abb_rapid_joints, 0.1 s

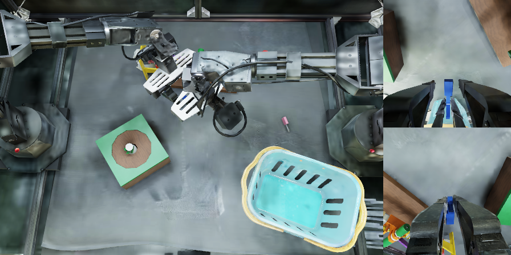R joints -7 22 -10 0 78 -141, 53 -5 126, 0 -1 -100, -71 70 -1, 5. L joints 22 14 9 -25 59 -103, 84 29 116, -29 -28 -91, 72 -69 -1, 36. Camera -248 -5 862, 32 2 -95, 2 -100 -2
T_ROB_R: MoveAbsJ [-6.7,21.8,-10.1,0.2,77.6,-141.3], vmax, fine, tool0;
T_ROB_R: g_MoveTo 5.5;
T_ROB_L: MoveAbsJ [22.2,13.6,9.3,-25.3,59.3,-103.5], vmax, fine, tool0;
T_ROB_L: g_MoveTo 35.9;

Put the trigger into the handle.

T_ROB_R: g_MoveTo 0.0;
T_ROB_L: MoveAbsJ [22.0,13.7,9.1,-24.7,59.6,-103.5], vmax, fine, tool0;
T_ROB_L: g_MoveTo 25.5;
